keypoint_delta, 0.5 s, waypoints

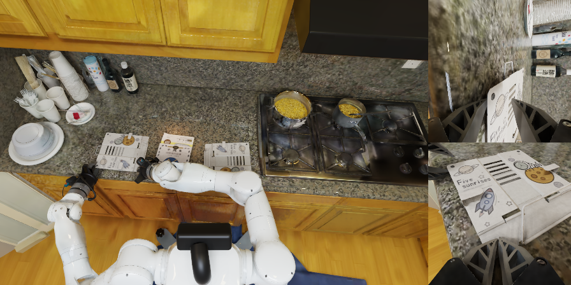R -350 1133 560, -63 65 42, 56 0 83, 0. L -546 1120 562, 4 40 92, 7 -92 39, 30. Camera 1146, 1 85 53, 100 -1 0

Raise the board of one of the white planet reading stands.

R503508499500504494505504502 L523480487490485500477444526
